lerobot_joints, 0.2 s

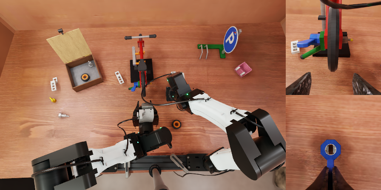R joints 28 96 44 -11 11 22, 332 -116 32, 49 4 -87, 4 -100 -2, 7. L joints -71 90 28 18 -67 -42, 242 28 121, 96 4 -26, 4 -100 0, 50. Camera 60 23 786, 32 2 -95, -1 -100 -2
{"right_j1.pos": 27.7, "right_j2.pos": 96.1, "right_j3.pos": 44.2, "right_j4.pos": -11.0, "right_j5.pos": 10.7, "right_j6.pos": 22.4, "right_grip.pos": 7, "left_j1.pos": -70.7, "left_j2.pos": 89.7, "left_j3.pos": 28.1, "left_j4.pos": 18.0, "left_j5.pos": -66.8, "left_j6.pos": -41.7, "left_grip.pos": 54}

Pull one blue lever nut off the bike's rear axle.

{"right_j1.pos": 28.5, "right_j2.pos": 97.7, "right_j3.pos": 44.3, "right_j4.pos": -11.0, "right_j5.pos": 12.5, "right_j6.pos": 22.8, "right_grip.pos": 0, "left_j1.pos": -70.7, "left_j2.pos": 89.7, "left_j3.pos": 28.1, "left_j4.pos": 18.1, "left_j5.pos": -66.8, "left_j6.pos": -41.7, "left_grip.pos": 55}
